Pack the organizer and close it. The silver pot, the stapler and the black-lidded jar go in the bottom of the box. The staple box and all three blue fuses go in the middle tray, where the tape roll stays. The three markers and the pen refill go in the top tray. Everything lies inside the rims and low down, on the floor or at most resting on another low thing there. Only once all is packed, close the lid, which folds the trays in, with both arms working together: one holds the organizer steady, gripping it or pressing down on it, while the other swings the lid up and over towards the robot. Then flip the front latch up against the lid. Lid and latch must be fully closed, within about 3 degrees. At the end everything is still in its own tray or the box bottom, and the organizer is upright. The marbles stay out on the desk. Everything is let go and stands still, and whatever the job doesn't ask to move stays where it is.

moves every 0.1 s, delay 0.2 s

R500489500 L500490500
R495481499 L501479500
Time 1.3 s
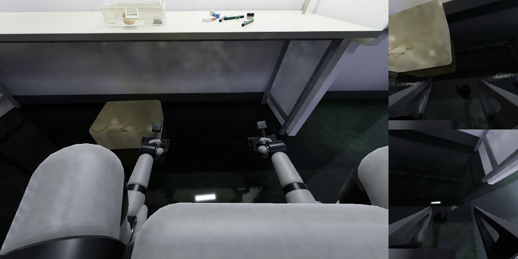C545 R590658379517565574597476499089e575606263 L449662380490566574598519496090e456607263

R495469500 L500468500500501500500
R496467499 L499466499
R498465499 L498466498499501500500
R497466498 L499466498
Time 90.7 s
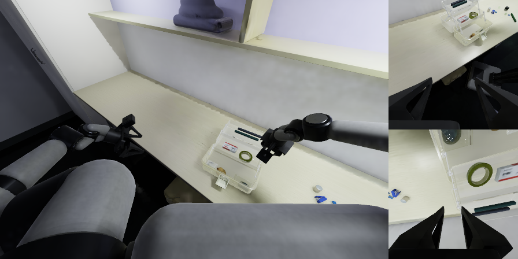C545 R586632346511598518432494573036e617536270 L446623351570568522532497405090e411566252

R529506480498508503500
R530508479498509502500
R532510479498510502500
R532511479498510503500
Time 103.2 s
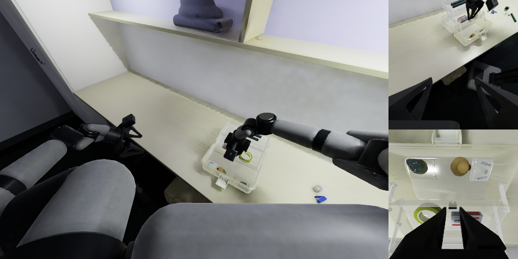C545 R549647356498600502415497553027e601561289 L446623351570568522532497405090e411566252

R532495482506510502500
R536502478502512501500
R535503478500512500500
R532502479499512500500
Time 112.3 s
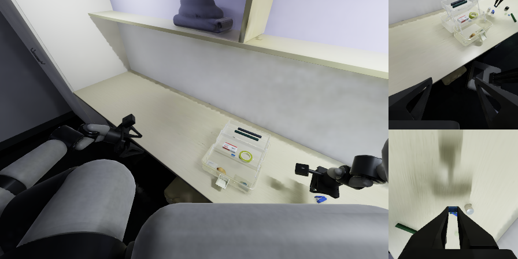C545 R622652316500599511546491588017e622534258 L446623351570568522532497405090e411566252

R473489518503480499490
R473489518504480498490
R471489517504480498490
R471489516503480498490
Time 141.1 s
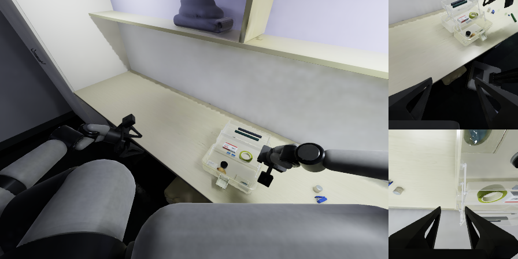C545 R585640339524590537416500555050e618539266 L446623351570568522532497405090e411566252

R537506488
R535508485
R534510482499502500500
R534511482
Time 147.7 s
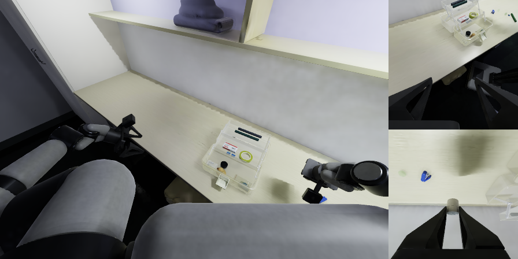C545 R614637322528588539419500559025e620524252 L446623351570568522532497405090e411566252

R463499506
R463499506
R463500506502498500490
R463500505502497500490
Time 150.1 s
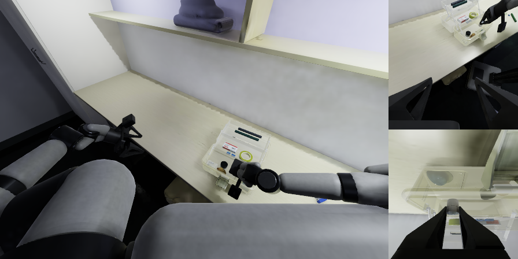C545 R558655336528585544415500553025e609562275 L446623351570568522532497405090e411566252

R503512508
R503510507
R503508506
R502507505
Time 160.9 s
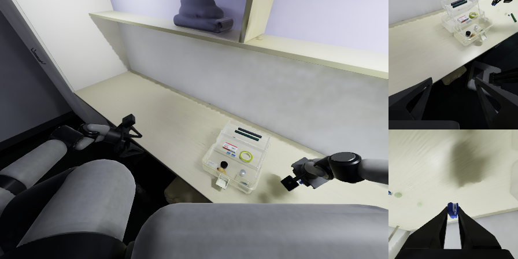C545 R613646322526596513459499591021e621533259 L446623351570568522532497405090e411566252

R468484518502489500500
R467484516502489500500
R466486514501489501500
R466488514501490501500
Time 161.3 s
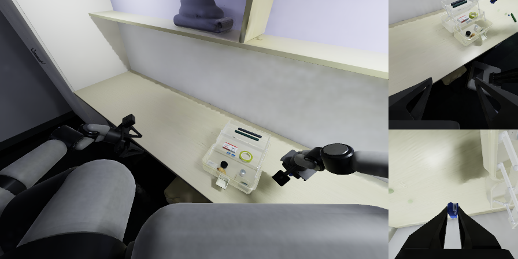C545 R601640328523596517447498584021e621533260 L446623351570568522532497405090e411566252

R465490513502490500500
R463491511502490500500
R462494508501491501500
R463496508501491500500
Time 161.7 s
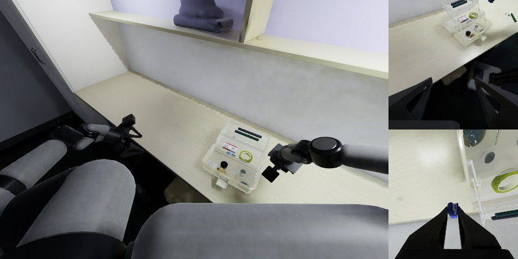C545 R588636332521596521436497577021e620535263 L446623351570568522532497405090e411566252

R462498506502492500500
R460500505502492501500
R461501504501493501500
R462502504501494500500
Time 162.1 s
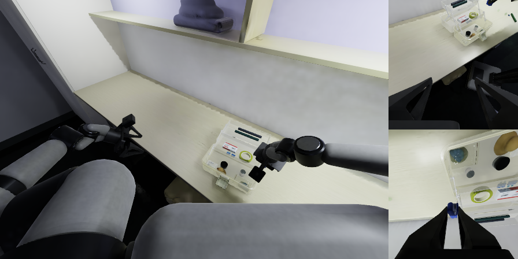C545 R572635334518595525427496568021e618540268 L446623351570568522532497405090e411566252

R461502503502493500500
R461502503502493500500
R462503502501494500500
R462504502501494500500
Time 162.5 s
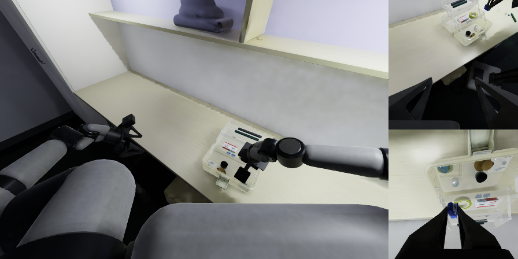C545 R559636336516595527422495563021e615546273 L446623351570568522532497405090e411566252

R472512505501495500500
R480520507501496500500
R493525509
R499526509
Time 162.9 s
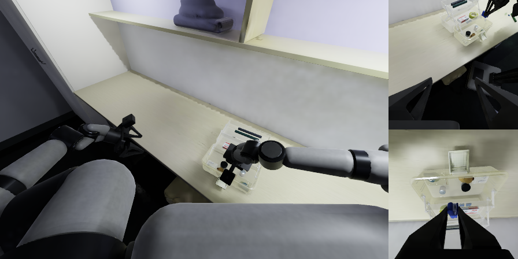C545 R546640337514594530418495557021e610555278 L446623351570568522532497405090e411566252

R502526510
R502525511
R501523512
R501524511
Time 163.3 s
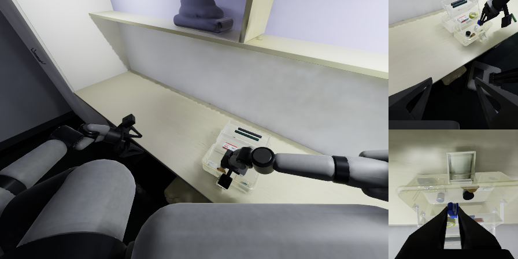C545 R547650338515595528417496556021e607561280 L446623351570568522532497405090e411566252

R502523510
R501520509
R500515508
R500512508
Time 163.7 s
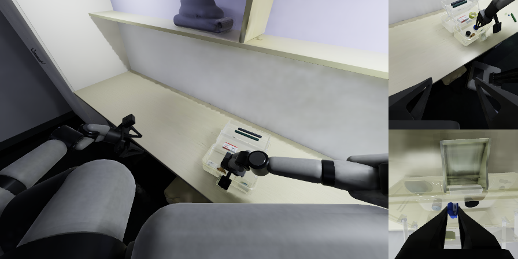C545 R548659341515595528417496556021e604566281 L446623351570568522532497405090e411566252

R500510507
R501508506
R500507505
R500506506
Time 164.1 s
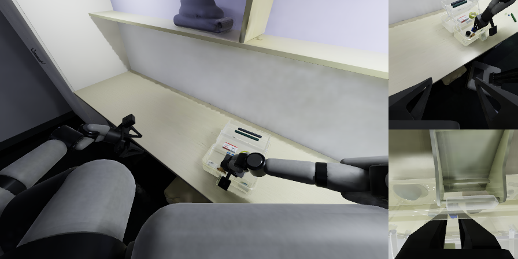C545 R549664343515595528417496556021e602569281 L446623351570568522532497405090e411566252

R500507506
R500507506
R500505505
R500501504501500500514
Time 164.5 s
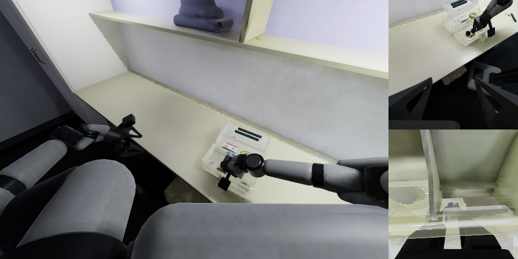C545 R549667343515595528417496556021e601570281 L446623351570568522532497405090e411566252

R499500504501499500513
R500500504501499500509
R500500504
R501500504
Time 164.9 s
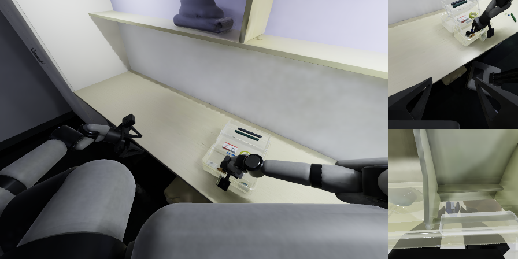C545 R549668344514595528417496556032e601571282 L446623351570568522532497405090e411566252

R500499503
hold
hold
hold
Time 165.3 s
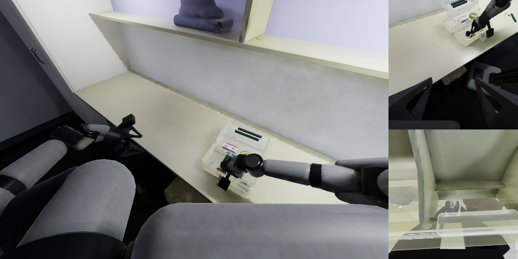C545 R549668345514595529417496555032e601571281 L446623351570568522532497405090e411566252

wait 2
R500494498
R500489496
R497478492
R498469491
R497465488
R498466487
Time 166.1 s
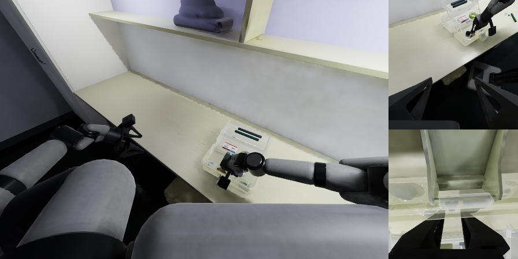C545 R547662344513594530417494555032e603568281 L446623351570568522532497405090e411566252

R507471484499502500500
R515476481498504501500
R528488479498505500500
R533496479498505501500
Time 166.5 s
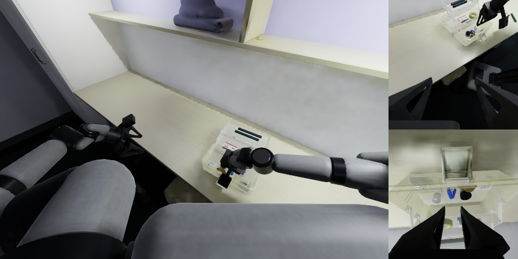C545 R547649339512595530417493555032e608561279 L446623351570568522532497405090e411566252

R533501478497505502500
R532500479497506502500
R530499478497506502507
R531500476497505502507
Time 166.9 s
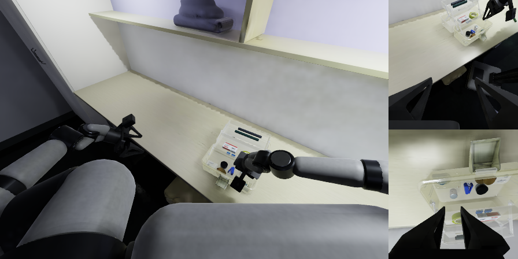C545 R559647333513595528421493561032e614552272 L446623351570568522532497405090e411566252

R531500477498505502500
R531501477497505502500
R530501476497505503500
R530500477497505503500
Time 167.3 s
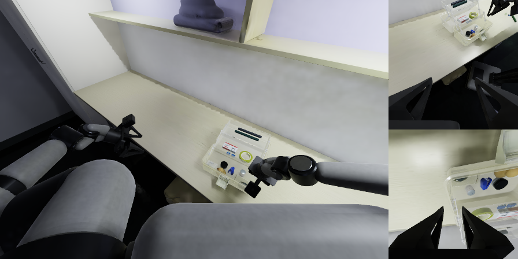C545 R572647326512596526425492566038e619544265 L446623351570568522532497405090e411566252

R530499476497506502500
R529499477497506502500
R528500477497505502500
R529500477497505502500
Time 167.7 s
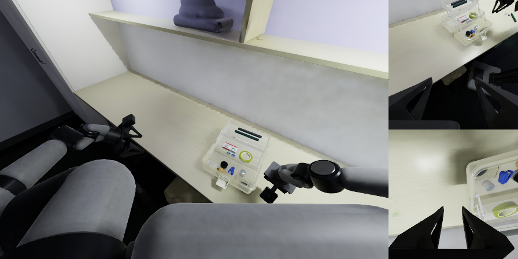C545 R584647318510597523431491571038e621536259 L446623351570568522532497405090e411566252

R532501476497506502500
R535501476497506501500
R534501477497506501500
R532501477497506501500
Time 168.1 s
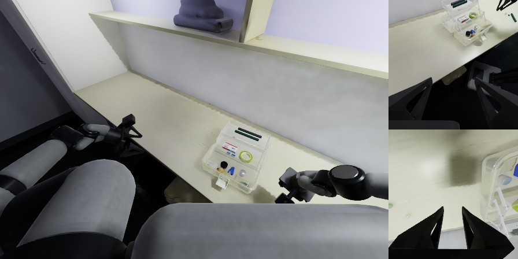C545 R595646311508598520435490576038e621529254 L446623351570568522532497405090e411566252

R532501476497506502500
R531501475497506502500
R530502473496507501500
R528503472496507501500
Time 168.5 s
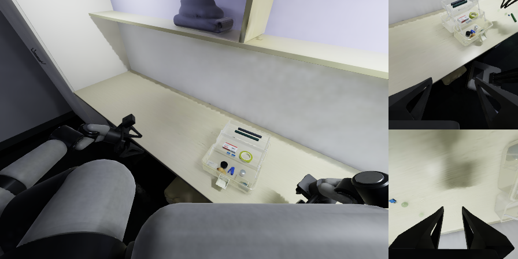C545 R607647304506598517441490580038e621524251 L446623351570568522532497405090e411566252

R526504470497507502500
R526504469497507502500
R523504467496507502500
R521504467496508502500
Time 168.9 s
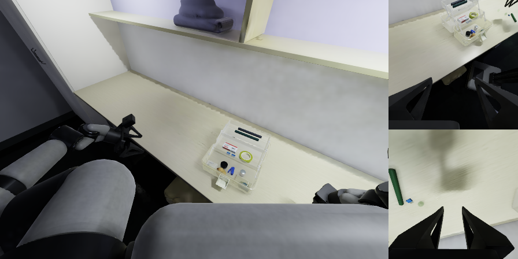C545 R620648293505599513449491586038e620521249 L446623351570568522532497405090e411566252

R519505466496508502500
R519506465496508502500
R517506465496508502500
R517506464496508502500
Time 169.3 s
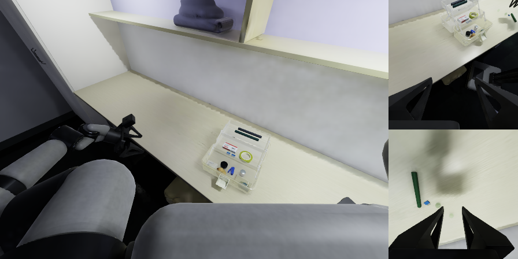C545 R627650283503600509457493590038e620520248 L446623351570568522532497405090e411566252

R516506464496508502500
R516506466496508501500
R510503477497506501500
R507505482497504501500
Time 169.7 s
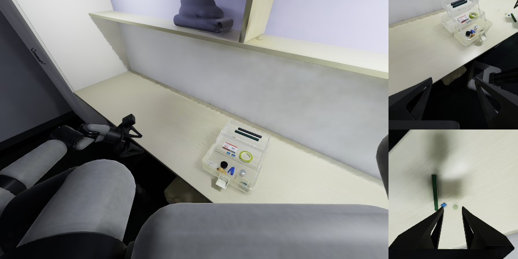C545 R633653270501600505466496594038e620521248 L446623351570568522532497405090e411566252

R506507484498504501500
R508508483498504500500
R502507488498503501500
R500508493
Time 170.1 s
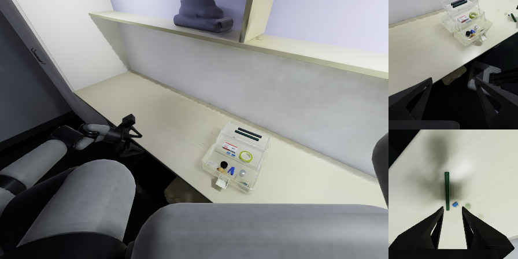C545 R638654263501600502471499596038e621523248 L446623351570568522532497405090e411566252

R499508496
R498508497
R498508498
R499508498
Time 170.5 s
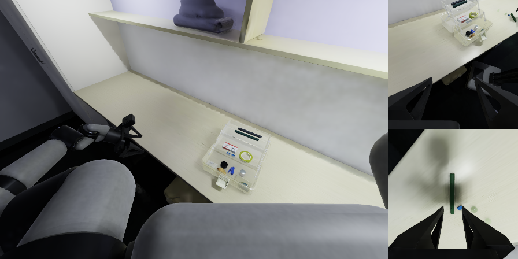C545 R638658260500600500473500596038e621526249 L446623351570568522532497405090e411566252

R500507499
R500504500
R501501499
hold
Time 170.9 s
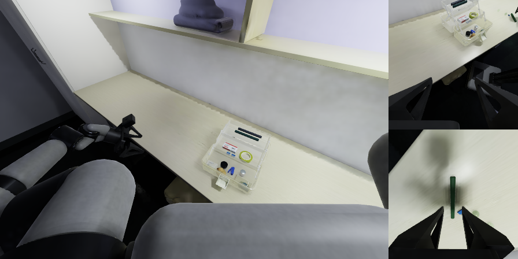C545 R637661260499600499473500596038e622528250 L446623351570568522532497405090e411566252

hold
R502506499500501500493
R504513500501501500493
R501517499500500500495
R498518498
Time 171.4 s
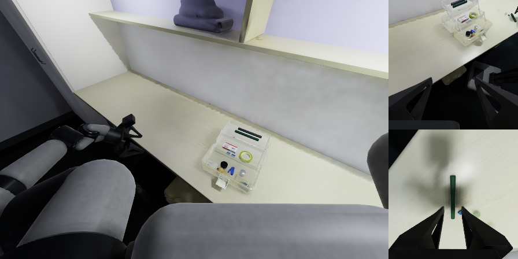C545 R638662260500600500473500596034e622530250 L446623351570568522532497405090e411566252

R498514499
R499510499
R500506499
R500504500
